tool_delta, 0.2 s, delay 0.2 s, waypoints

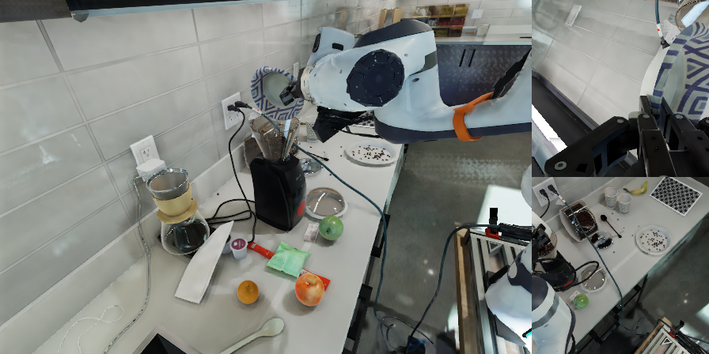R 61 174 672, -22 24 95, -84 45 -31, 11. Camera 609, -4 55 83, 100 6 0

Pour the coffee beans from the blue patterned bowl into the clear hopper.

R502475521484520522499
